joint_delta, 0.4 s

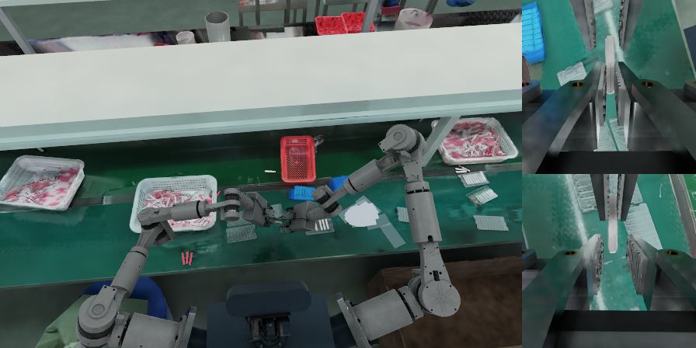R joints 18 70 -29 -110 49 31 59, 402 -100 147, 33 42 -85, 94 -25 24, 20. L joints 12 93 -34 -87 -63 80 14, 410 -56 153, 12 -41 -90, -94 26 -24, 7. Camera -144 17 1295, 56 -4 -83, -8 -100 -1

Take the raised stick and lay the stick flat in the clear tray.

R507512496504497500516501 L500500500500500500500496
